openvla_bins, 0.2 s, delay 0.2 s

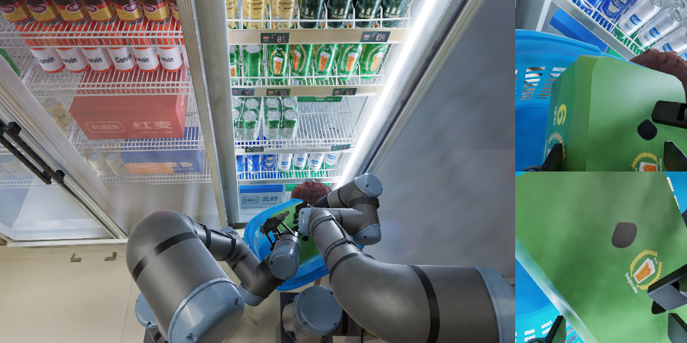R 170 175 1103, -49 44 75, -87 -32 -37, 88. L 116 210 1074, 16 -8 98, 77 -61 -17, 88. Camera 984, 2 -54 -84

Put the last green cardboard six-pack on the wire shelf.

128 124 122 129 128 128 255 128 124 121 130 128 128 255
